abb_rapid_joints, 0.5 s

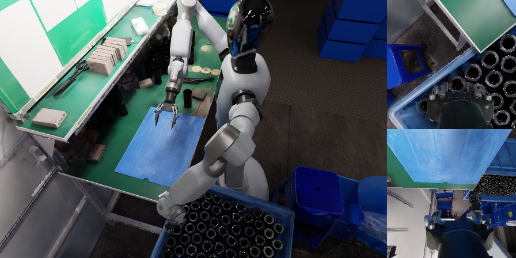R joints 66 66 -106 128 -67 -11 -4, 364 141 206, 25 83 -49, -96 29 0, 77. L joints 100 35 -5 -96 -59 11 34, 317 547 -58, 0 0 -100, -86 -51 0, 46. Camera 257 899 1093, -3 -64 -77, -100 5 0
T_ROB_R: MoveAbsJ [66.5,65.9,-106.2,128.1,-66.6,-10.9,-4.1], vmax, fine, tool0;
T_ROB_R: g_MoveTo 77.2;
T_ROB_L: MoveAbsJ [99.6,35.4,-4.9,-96.1,-59.1,11.3,34.2], vmax, fine, tool0;
T_ROB_L: g_MoveTo 46.0;

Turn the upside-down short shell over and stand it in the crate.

T_ROB_R: g_MoveTo 78.0;
T_ROB_L: MoveAbsJ [100.9,34.7,-5.9,-95.4,-59.2,11.7,33.8], vmax, fine, tool0;
T_ROB_L: g_MoveTo 61.0;
